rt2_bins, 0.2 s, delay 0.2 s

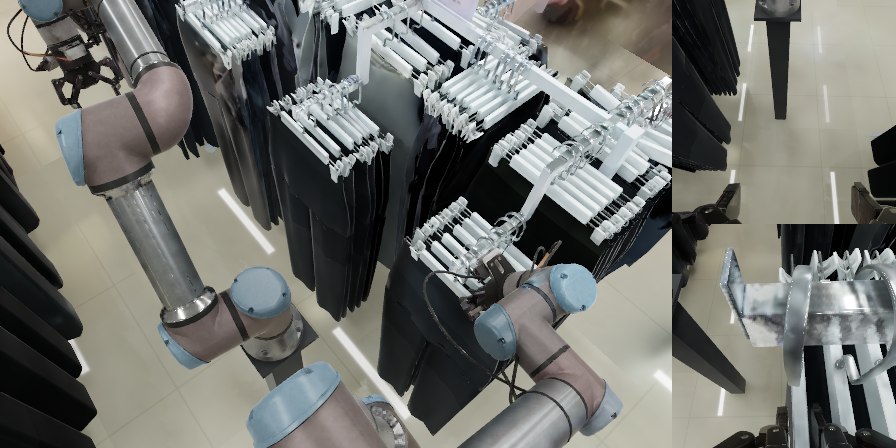R 346 -17 1136, 0 45 -89, 100 0 0, 22. L -41 875 1231, 0 -42 -91, -100 -1 0, 88. Camera -163 -208 2127, 34 43 -84, 79 -62 0

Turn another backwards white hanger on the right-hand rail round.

0 128 118 154 128 128 128 193 128 128 128 128 128 128 0
